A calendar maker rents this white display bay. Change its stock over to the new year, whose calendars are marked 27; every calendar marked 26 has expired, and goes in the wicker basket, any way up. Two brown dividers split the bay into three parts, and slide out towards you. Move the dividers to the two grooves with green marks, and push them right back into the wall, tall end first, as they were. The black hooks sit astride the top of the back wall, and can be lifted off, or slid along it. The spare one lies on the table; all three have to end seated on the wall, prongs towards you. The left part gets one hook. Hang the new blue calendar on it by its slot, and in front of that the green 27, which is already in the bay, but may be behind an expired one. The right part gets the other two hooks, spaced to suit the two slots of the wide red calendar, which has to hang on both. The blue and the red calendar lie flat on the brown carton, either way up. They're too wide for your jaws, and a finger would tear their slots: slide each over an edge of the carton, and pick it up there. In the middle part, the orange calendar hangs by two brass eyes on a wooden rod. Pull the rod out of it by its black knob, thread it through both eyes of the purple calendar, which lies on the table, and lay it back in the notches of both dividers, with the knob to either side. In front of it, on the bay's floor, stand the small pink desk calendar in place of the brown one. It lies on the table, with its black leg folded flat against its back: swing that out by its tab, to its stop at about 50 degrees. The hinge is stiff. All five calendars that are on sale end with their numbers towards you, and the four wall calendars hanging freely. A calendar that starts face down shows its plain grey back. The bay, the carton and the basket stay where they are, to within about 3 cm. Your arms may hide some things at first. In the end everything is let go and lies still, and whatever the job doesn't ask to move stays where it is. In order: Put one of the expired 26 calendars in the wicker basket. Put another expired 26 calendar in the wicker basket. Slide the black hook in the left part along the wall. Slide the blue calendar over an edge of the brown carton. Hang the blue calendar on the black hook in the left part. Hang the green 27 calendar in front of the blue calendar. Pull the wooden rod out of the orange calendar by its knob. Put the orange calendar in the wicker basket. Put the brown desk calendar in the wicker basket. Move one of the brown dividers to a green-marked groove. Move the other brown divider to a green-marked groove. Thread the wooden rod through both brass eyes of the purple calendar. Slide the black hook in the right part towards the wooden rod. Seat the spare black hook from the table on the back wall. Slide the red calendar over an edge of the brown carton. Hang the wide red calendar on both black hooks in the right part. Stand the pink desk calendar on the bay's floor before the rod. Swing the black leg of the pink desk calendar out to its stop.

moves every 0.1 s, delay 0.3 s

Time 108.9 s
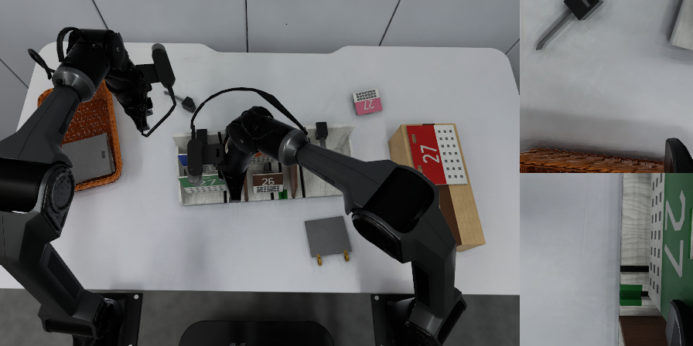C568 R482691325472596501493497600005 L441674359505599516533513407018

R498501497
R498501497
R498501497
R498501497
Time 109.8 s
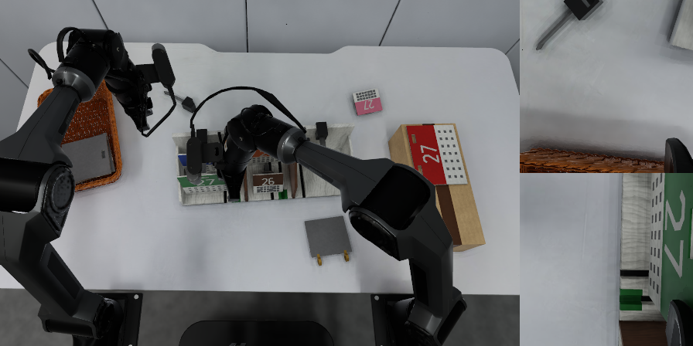C568 R481691325471596500493498600005 L441674359505599516533513407018

R500500501
hold
R500500503
R500500504
R499500505
R499500505499501501496
R499501506
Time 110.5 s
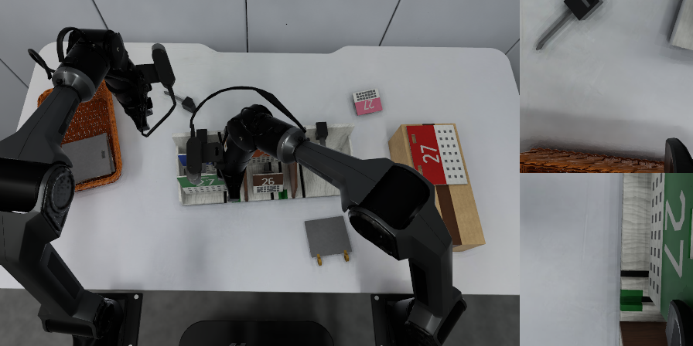C568 R481691325471596500493498600005 L441674359505599516533513407018

R500502507
R500502508
R500503508
R499502506
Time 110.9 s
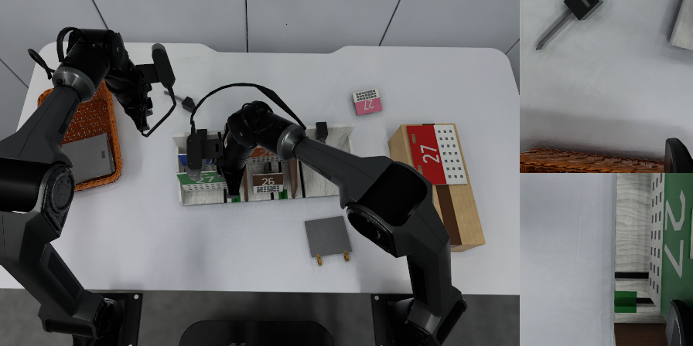C568 R481692327470595499494499600005 L441674359505599516533513407018

R499503506
R499503507
R500502506
R500502505
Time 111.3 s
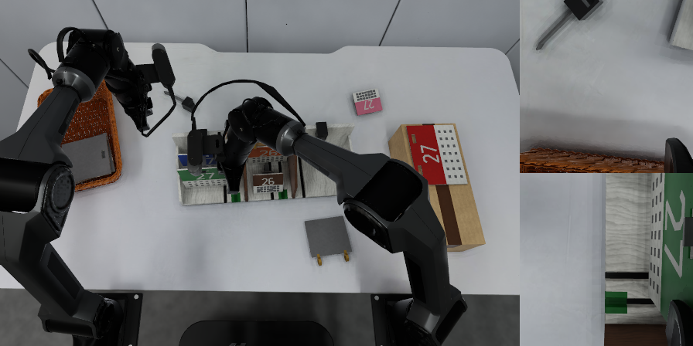C568 R481692330470595499494499600005 L441674359505599516533513407018

R500501503
hold
hold
hold
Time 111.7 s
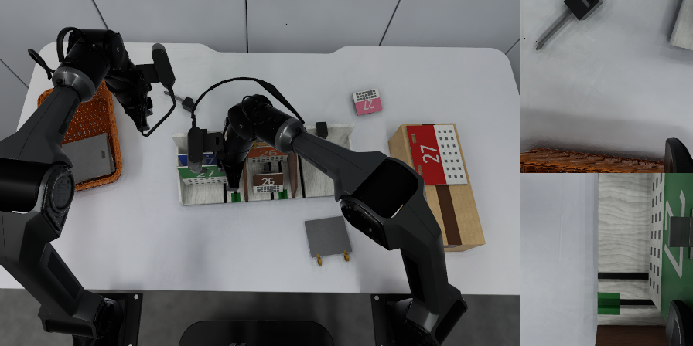C568 R481693331470595499494499600005 L441674359505599516533513407018

R500500500500500500515
R500500500500500500515
R500500500500500500510
hold
hold
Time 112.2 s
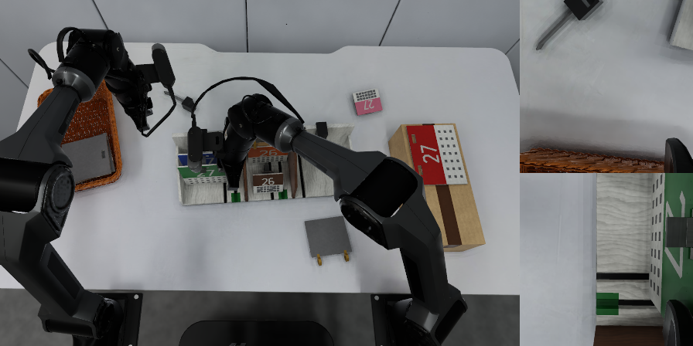C568 R481693331470595499494499600018 L441674359505599516533513407018

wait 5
R502494500
R504488500
R511477502501500499500
R517467504503500499500
R527467509506501497506
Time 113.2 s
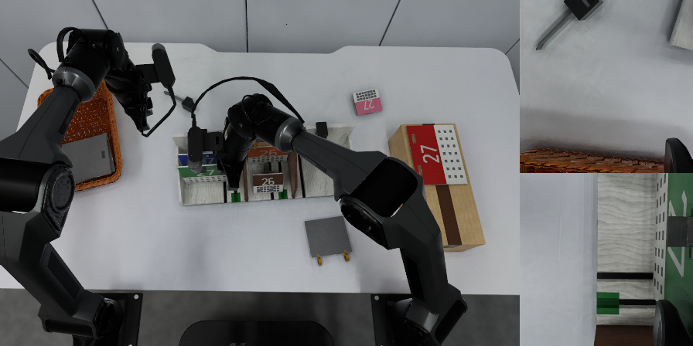C568 R481693331471596498494500600018 L441674359505599516533513407018

R536473513509502495506
R542482515509502493500
R545488514509502491506
R546490513509502491506
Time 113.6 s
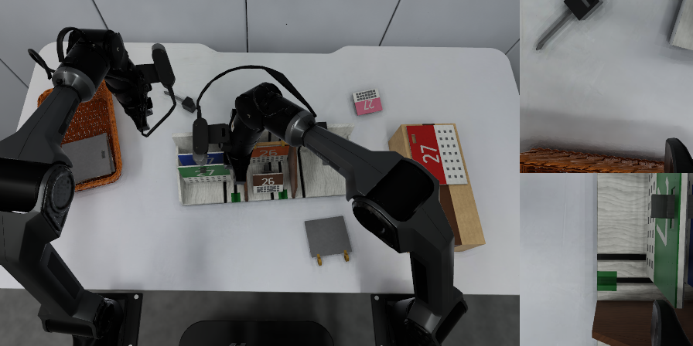C568 R488683333472596502494497600023 L441674359505599516533513407018

R546490513510502491500
R532492510508501494500
R532492511508501495505
R536492511509501494505
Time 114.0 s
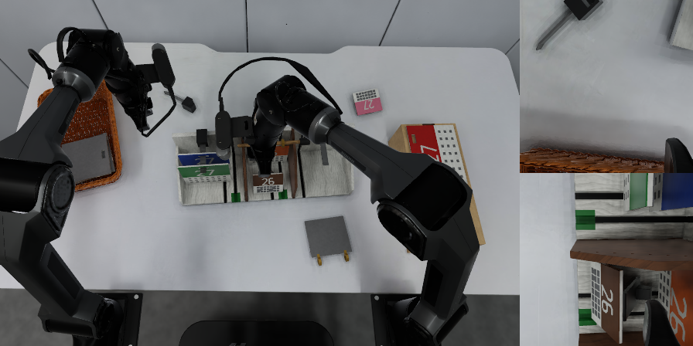C568 R502680336482598510495489599029 L441674359505599516533513407018

R541491512510501493500
R531492510508501495500
R528495509508501495500
R526497508507500495500
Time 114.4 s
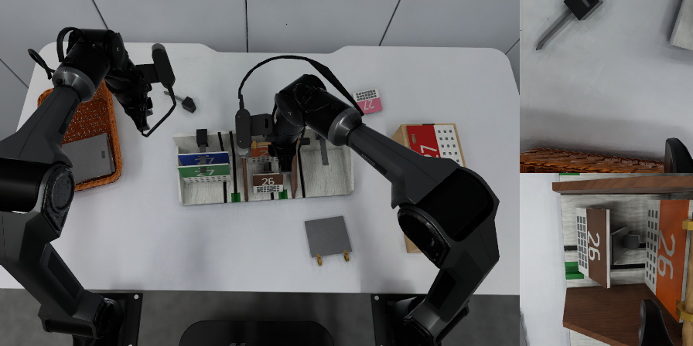C568 R513678338489598516496483598033 L441674359505599516533513407018

R526498508507500495500
R523498507506500496500
R519498506506500497500
R515498505505500497500
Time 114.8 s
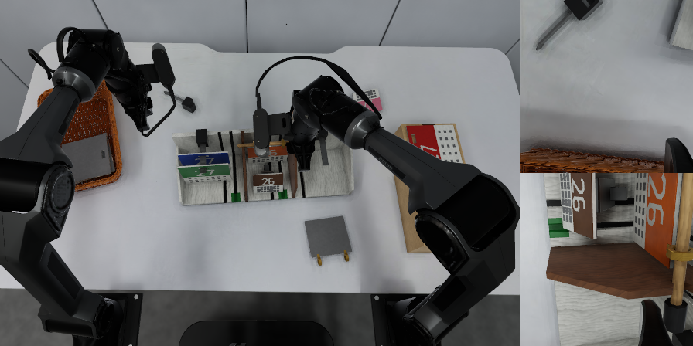C568 R522678340494598521495479598033 L441674359505599516533513407018

R510500506504499498500
R506502506503499499500
R504504506503499499500
R503507505503499499500
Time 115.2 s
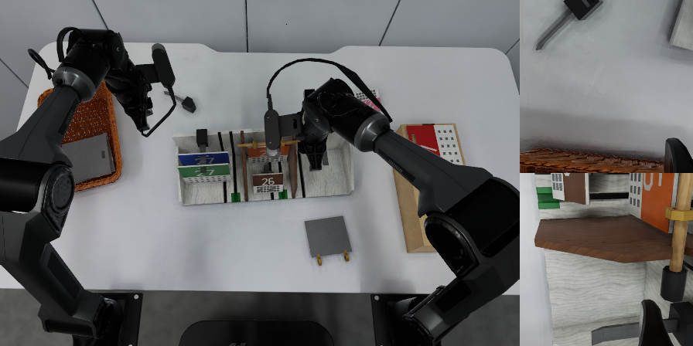C568 R527678341498597524495476597033 L441674359505599516533513407018

R503509505
R503507504
R502505503
R502504502
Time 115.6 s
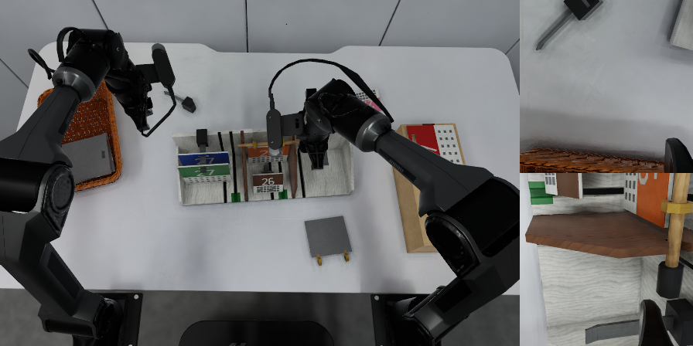C568 R527679342497597525495474597033 L441674359505599516533513407018

R502503502
R502503502
R502503502
R502503502
R501502501
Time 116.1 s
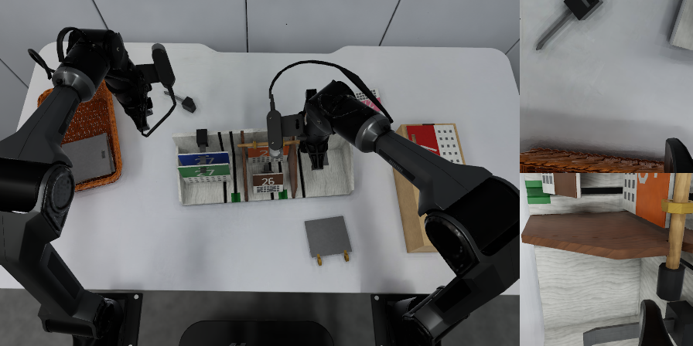C568 R528680342498597526494474596033 L441674359505599516533513407018

hold
hold
hold
R499505502
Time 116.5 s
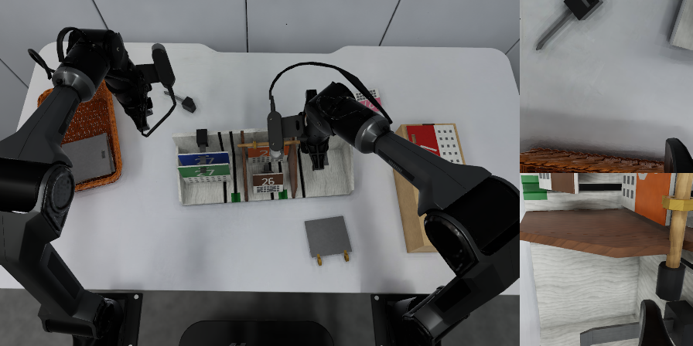C568 R528680343498596527493473596033 L441674359505599516533513407018

R499509503501502500500
R499513504
R499514504
R498511504
R499509504
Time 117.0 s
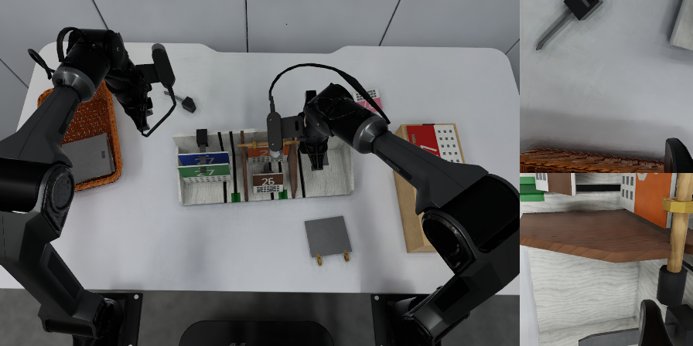C568 R528683344499596527495473596033 L441674359505599516533513407018

R500508503
R500508503
R500508502
R500507502
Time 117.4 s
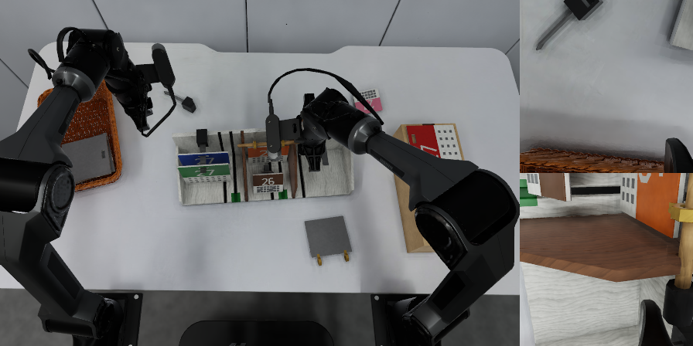C568 R528687345499596528495472596033 L441674359505599516533513407018

R500507502
R500504502
R500502501
hold
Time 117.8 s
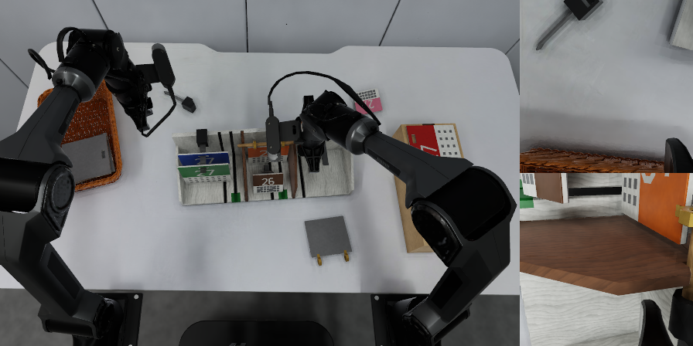C568 R528689345499596528495472596033 L441674359505599516533513407018

hold
R500500500500500500467
R500500500500500500467
R500500500500500500482
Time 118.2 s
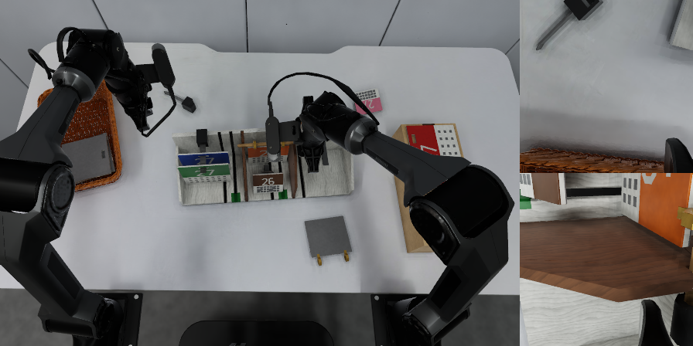C568 R528690345499596528495472596033 L441674359505599516533513407018

R500500500500500500485
R500500500500500500485
R500499500500500500485
hold
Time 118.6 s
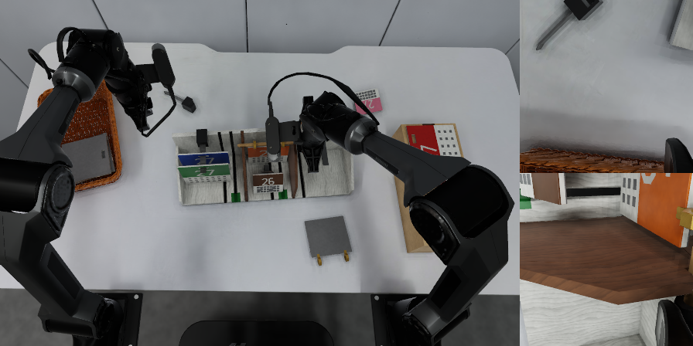C568 R528690345499596528495472596016 L441674359505599516533513407018

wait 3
R500498500 L506498499503498502500
R500496500 L513496498506496503500
R500493501 L520493494512493504500
R500489501 L527491492519491504500
R500486501 L527492491524491502500
R500484502 L525494491526493500500
R499480500 L524496492526496495506
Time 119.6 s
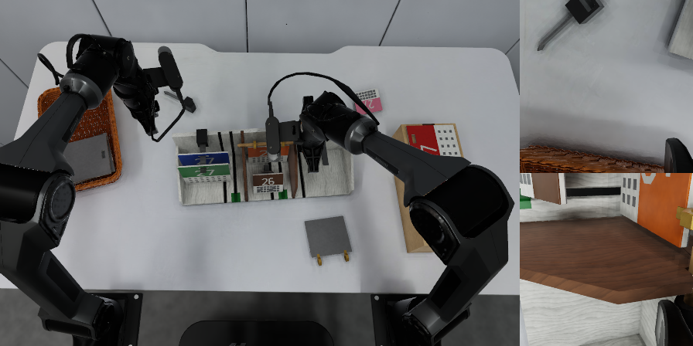C568 R528689345499596527495473596016 L447673356500597524539522410018

R499476499 L524497493526499492506
R499468494 L527496496524503488500
R499463490 L531495497523506485500
R499464481 L535492498520509482500
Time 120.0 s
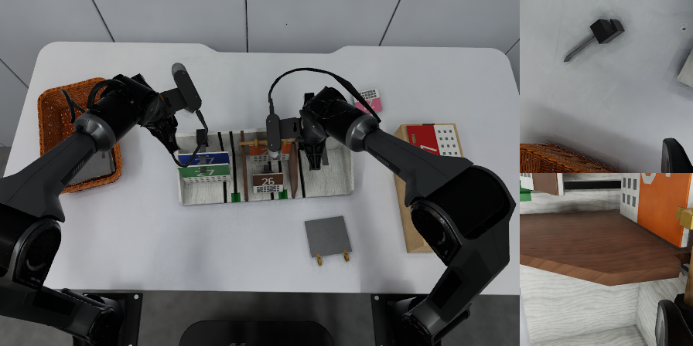C568 R529686346501596527495473596016 L454673352500587549545543422023

R499467474 L538491497517511481500
R499473466 L541489497514513479505
R500478461499499502490 L543488496512514479505
R508476465499497502490 L543486494509516478500
